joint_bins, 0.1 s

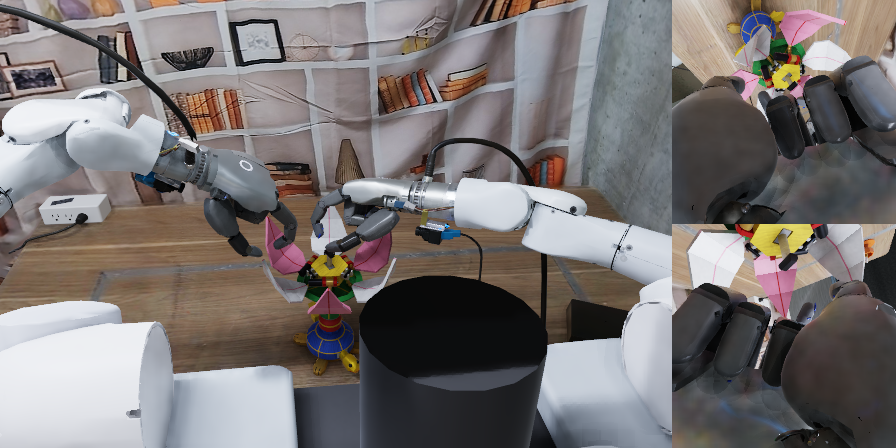R joints -19 -62 -52 -117 7 7 16, 481 21 275, -21 67 -71, -90 -42 -13, 22, tips -31 -156 226, -28 -184 226, -7 -148 128, 12 -151 122, 32 -151 116. L joints 3 67 45 -105 13 -53 -40, 445 109 295, 3 -9 -100, 47 -88 9, 21, tips -40 152 229, -40 181 229, -12 147 136, 10 150 133, 29 151 125. Camera -204 71 813, 80 -8 -59, -10 -99 0

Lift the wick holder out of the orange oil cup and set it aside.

128 128 128 128 128 128 128 64 128 128 128 128 128 128 128 128 128 128 128 128 128 128 128 135 138 124 126 127 130 135 63 128 128 128 128 128 128 128 128 128 128 128 128 128 128 128
